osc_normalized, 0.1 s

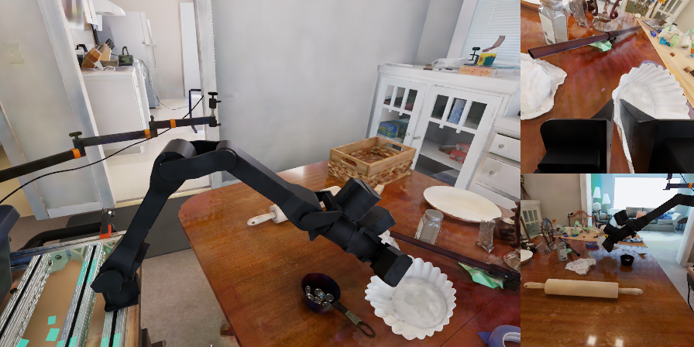R 560 -179 96, 77 -30 -56, -14 -94 30, 5. Camera 151 -478 524, 30 84 -46, 94 -33 1

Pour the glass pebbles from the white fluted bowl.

[0.012, -0.007, -0.048, -0.060, 0.107, 0.062, 1.00]
